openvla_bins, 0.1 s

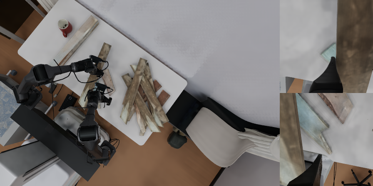R -256 39 1301, 0 11 99, 95 32 -4, 99. L -313 -143 1342, -3 10 99, 93 37 -1, 61. Camera 1443, 0 -8 -100

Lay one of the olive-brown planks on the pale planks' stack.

147 133 132 128 128 128 254 116 112 131 129 128 133 52
